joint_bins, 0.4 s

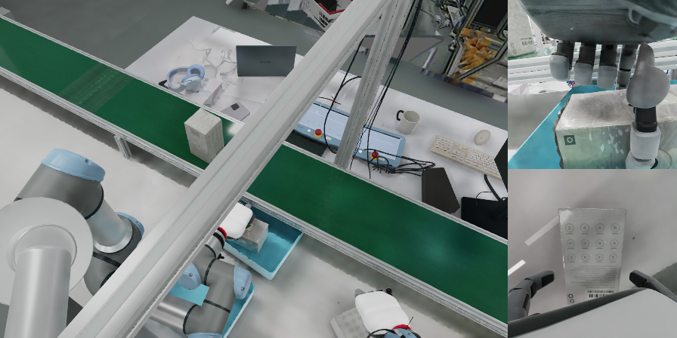R joints 34 -73 130 -237 -83 -123, 433 -243 129, -1 0 -100, 55 84 0, 99, tips -28 59 215, -29 180 214, -33 93 138, -54 91 136, -77 93 132. L joints -9 -128 -110 99 28 56, 471 264 110, 17 2 -98, 98 12 17, 84, tips 5 75 206, 5 181 205, 21 107 130, 41 110 127, 63 116 119. Camera 19 -113 1278, 48 33 -82, 56 -83 0

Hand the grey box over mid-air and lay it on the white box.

128 128 128 128 128 128 255 128 128 128 128 128 128 128 128 128 128 128 128 128 128 128 127 127 116 132 130 138 93 128 128 128 128 128 128 128 128 128 128 128 128 128 128 128
